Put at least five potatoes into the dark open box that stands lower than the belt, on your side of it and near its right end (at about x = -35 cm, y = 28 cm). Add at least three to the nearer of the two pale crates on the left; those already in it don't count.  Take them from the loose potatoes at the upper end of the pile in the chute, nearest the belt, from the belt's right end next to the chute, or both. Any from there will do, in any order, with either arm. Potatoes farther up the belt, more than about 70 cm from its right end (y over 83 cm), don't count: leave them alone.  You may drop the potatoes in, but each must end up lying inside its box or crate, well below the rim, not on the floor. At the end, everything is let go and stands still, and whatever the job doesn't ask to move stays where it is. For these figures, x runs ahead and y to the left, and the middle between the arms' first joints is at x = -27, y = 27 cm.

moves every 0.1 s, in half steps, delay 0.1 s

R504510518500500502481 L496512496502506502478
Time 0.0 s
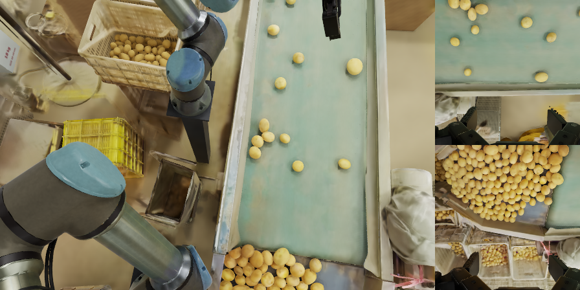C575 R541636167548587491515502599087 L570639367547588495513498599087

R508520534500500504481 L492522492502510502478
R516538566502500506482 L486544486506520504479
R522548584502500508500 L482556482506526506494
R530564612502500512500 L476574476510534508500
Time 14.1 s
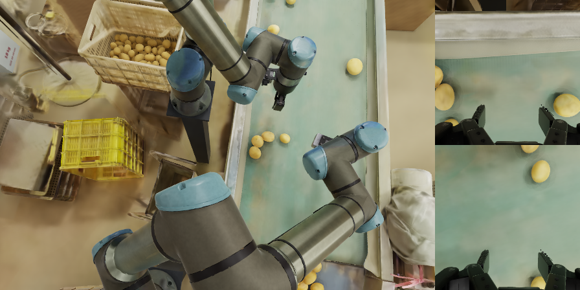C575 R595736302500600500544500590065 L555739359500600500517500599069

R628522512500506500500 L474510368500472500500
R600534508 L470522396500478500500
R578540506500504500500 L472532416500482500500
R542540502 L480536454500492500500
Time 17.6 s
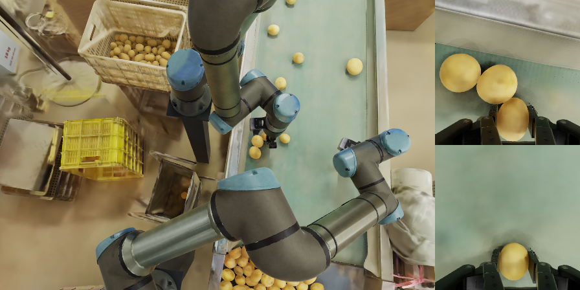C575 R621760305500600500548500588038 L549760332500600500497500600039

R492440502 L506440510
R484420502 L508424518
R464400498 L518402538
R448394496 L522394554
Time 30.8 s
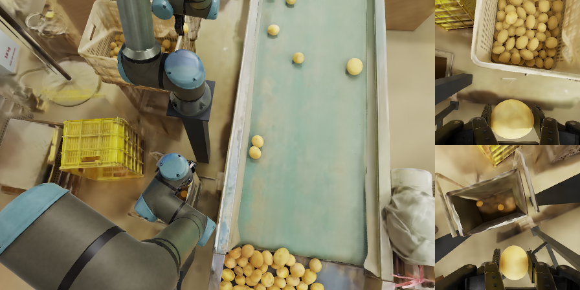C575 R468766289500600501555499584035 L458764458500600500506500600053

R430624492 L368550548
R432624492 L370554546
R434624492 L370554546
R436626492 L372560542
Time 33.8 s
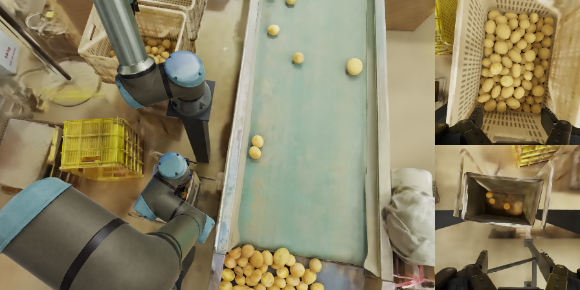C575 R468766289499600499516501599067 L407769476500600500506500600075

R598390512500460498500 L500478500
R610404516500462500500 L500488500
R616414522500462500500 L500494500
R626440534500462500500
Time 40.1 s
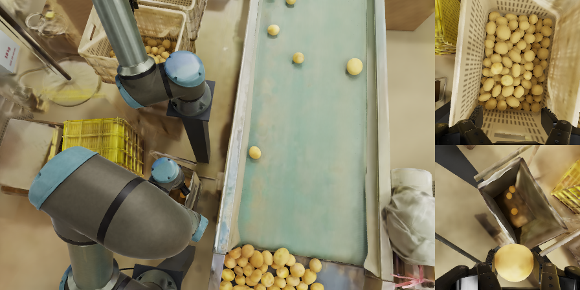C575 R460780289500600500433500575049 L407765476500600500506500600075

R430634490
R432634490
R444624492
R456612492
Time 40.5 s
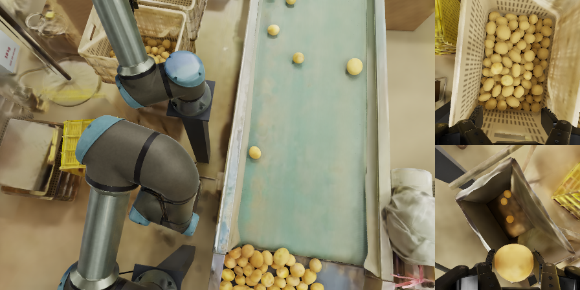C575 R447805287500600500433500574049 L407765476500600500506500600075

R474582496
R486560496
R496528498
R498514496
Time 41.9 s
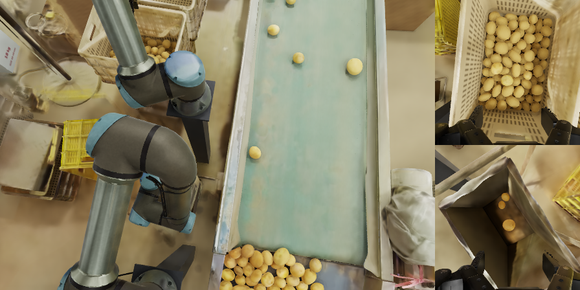C575 R443813286500600500433500575075 L407765476500600500506500600075

R554378506500512500500
R562370508500514500500
R572366506500518500500
R572368508502518500500
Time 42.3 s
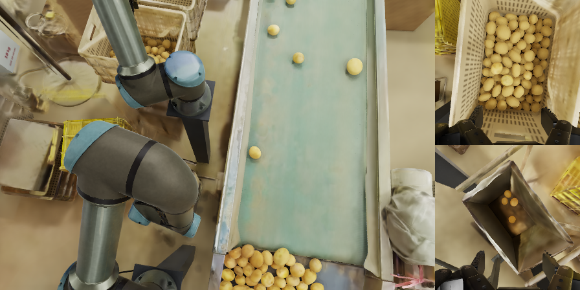C575 R453791287500600499439501579075 L407765476500600500506500600075

R576370506502520500500
R578370508502520500500
R584374508500522500500
R586376508500520500500
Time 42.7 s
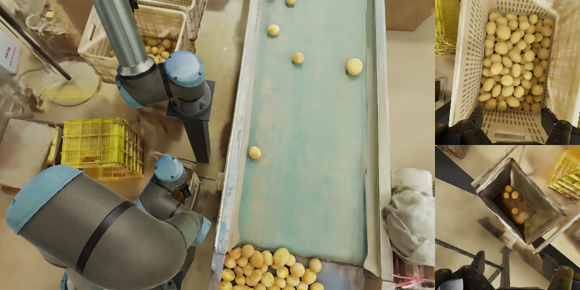C575 R467767288500600500450500586075 L407765476500600500506500600075

R594382510500520500500
R602386510500520500500
R616404518500522500500
R624420524500522500500
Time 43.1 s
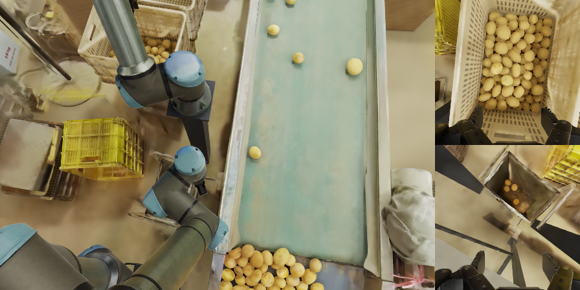C575 R482748290500600499460500592075 L407765476500600500506500600075

R632448540500520500500
R636464550502520498500
R632488564500520500500
R628496572500520500500
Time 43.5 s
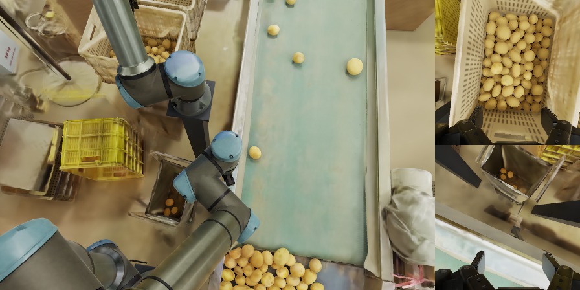C575 R509737298500600500474500597075 L407765476500600500506500600075

R616510576500518500500
R608516574500518500500
R582534558500514500500
R562544546500512500500
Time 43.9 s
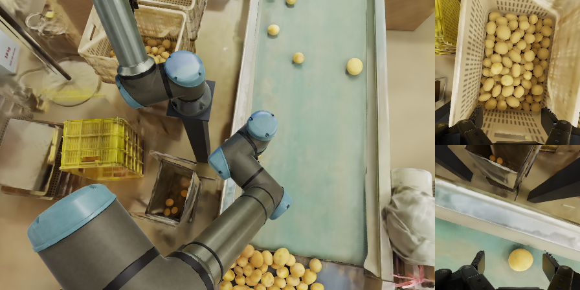C575 R529738311500600500485500599075 L407765476500600500506500600075

R532544522
R516534512
R504518500
R502508500
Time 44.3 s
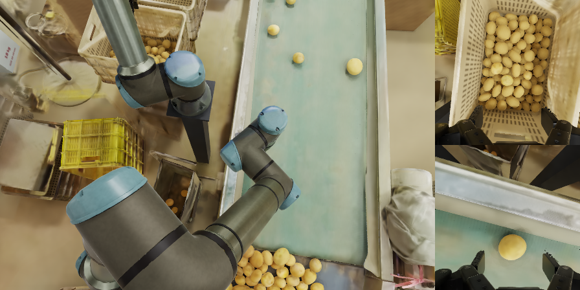C575 R535745316500600500489500599075 L407765476500600500506500600075

hold
hold
R500522500
R500544500
R498562500
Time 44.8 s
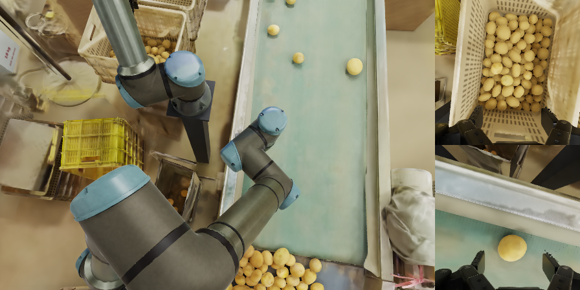C575 R536748316500600500489500599075 L407765476500600500506500600075

R498564500
R498552500
R498538500
R498518500
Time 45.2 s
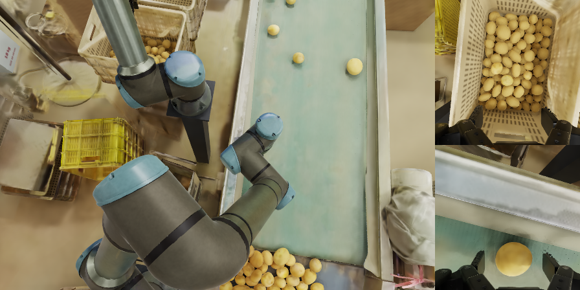C575 R536758316500600500489500599075 L407765476500600500506500600075

R498508498
hold
hold
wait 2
R500500500500498500460
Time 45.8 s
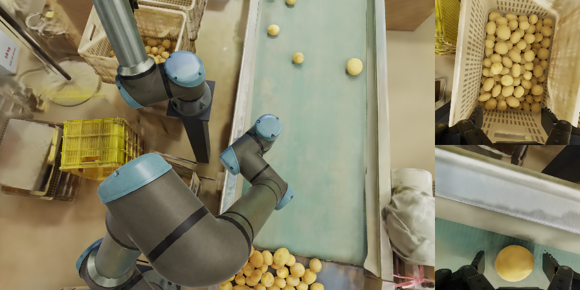C575 R535760316500600500489500599075 L407765476500600500506500600075

R500498500500498500460
R500498500500500500460
R500498500500500500460
R500500500500500500460
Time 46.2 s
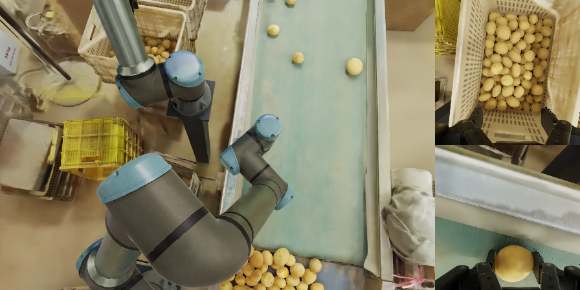C575 R535760316500600500489500599048 L407765476500600500506500600075

R500500500500500500460
R500484500500500500460
R500468500
R494436496
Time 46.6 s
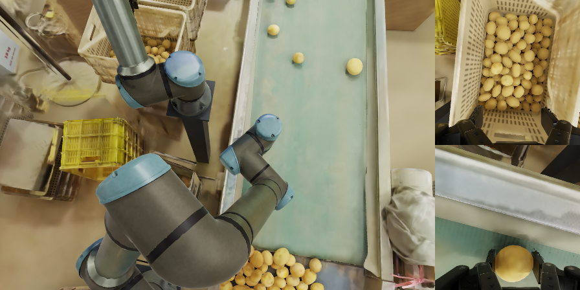C575 R535758316500600500489500599048 L407765476500600500506500600075

R488418492
R468398476
R452392466
R422406444
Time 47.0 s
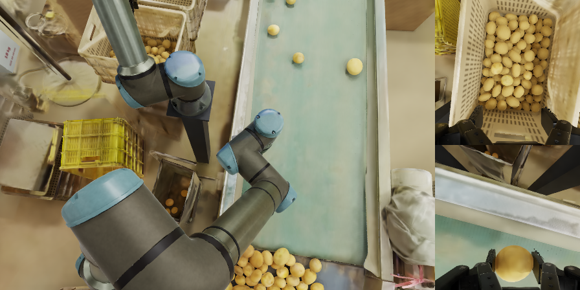C575 R533746314500600500489500599048 L407765476500600500506500600075

R402426430
R380466420
R372488422
R366520436
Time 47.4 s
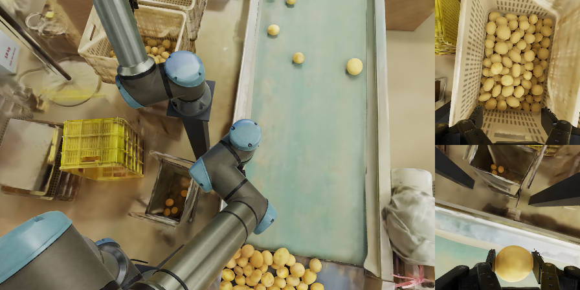C575 R513731300500600500489500599048 L407765476500600500506500600075

R364532448
R372566464
R382586474
R396612484
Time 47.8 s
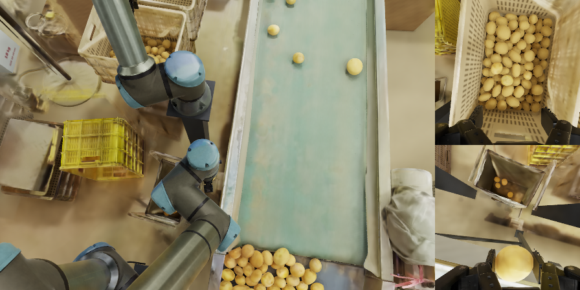C575 R489739291500600500489500599048 L407765476500600500506500600075

R402618488
R410628490
R414628490
R418632490
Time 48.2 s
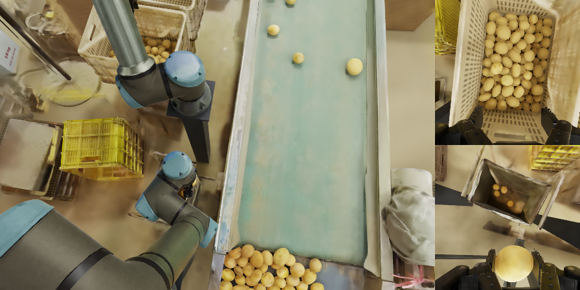C575 R471761289500600500489500599048 L407765476500600500506500600075

R418632490
R420636490
R422636490
R428638492
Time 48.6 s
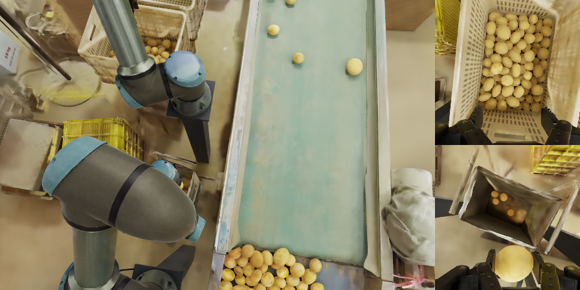C575 R456785287500600500489500599048 L407765476500600500506500600075

R430638492
R442628492
R452614492
R472584496
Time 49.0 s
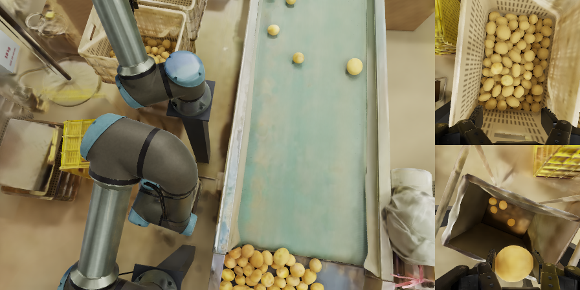C575 R445810286500600500489500599048 L407765476500600500506500600075

R484562498
R496530498
R498514498
hold
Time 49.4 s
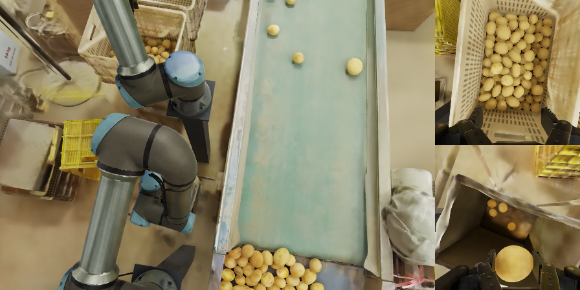C575 R442820286500600500489500599048 L407765476500600500506500600075

hold
R498496498500500502526
R498490498500500502526
R500468500500500500526
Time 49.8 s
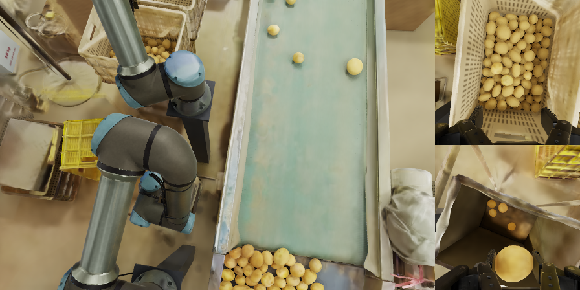C575 R442819286500600500489500599052 L407765476500600500506500600075

R502448502500500500520
R502422502500500500506
R500408500
R500406502
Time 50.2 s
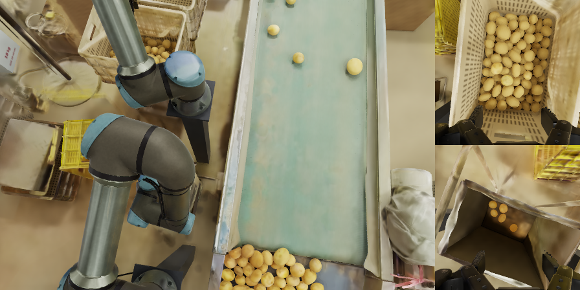C575 R442809285500600500489500599074 L407765476500600500506500600075

R500412502
R500434502
R500450500
R500478500
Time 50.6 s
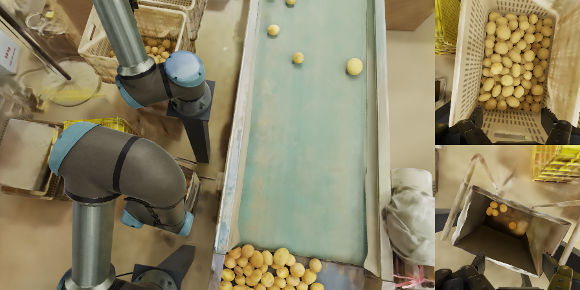C575 R442794286500600500489500599074 L407765476500600500506500600075

R500490500
hold
hold
hold
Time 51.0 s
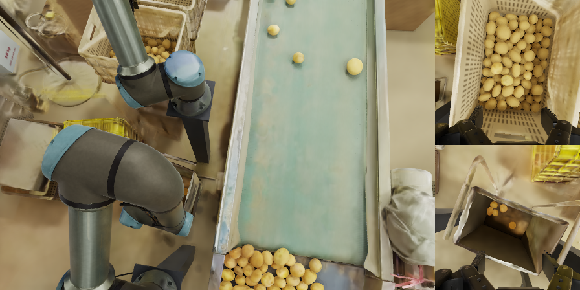C575 R442792286500600500489500599074 L407765476500600500506500600075

hold
hold
hold
hold
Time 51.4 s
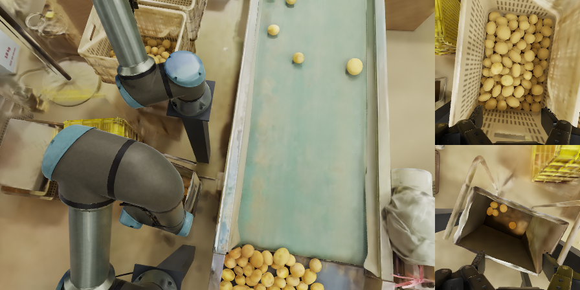C575 R442792286500600500489500599074 L407765476500600500506500600075

hold
hold
hold
hold
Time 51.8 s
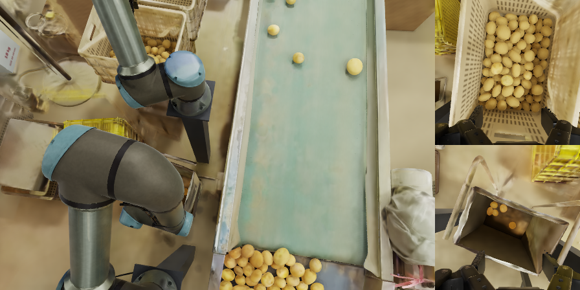C575 R442792286499600500489500599074 L407765476500600500506500600075

hold
hold
hold
hold
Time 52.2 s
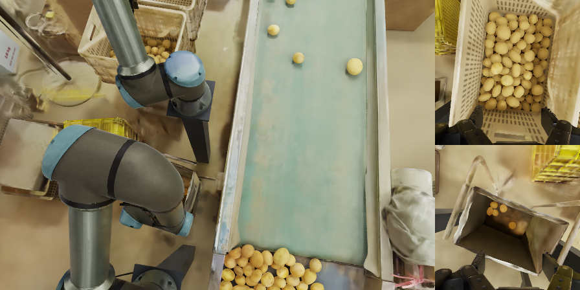C575 R442792286499600500489500599074 L407765476500600500506500600075

done
